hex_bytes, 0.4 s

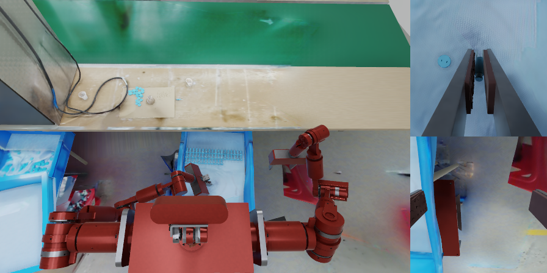R 382 1070 336, 1 100 -3, 100 -1 3, 94. L 43 1240 293, 50 86 8, 35 -12 -93, 7. Camera 1315, 2 91 42, 100 -2 0

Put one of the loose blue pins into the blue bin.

80080080080080080000173E83E9417F77FF7F5FFF
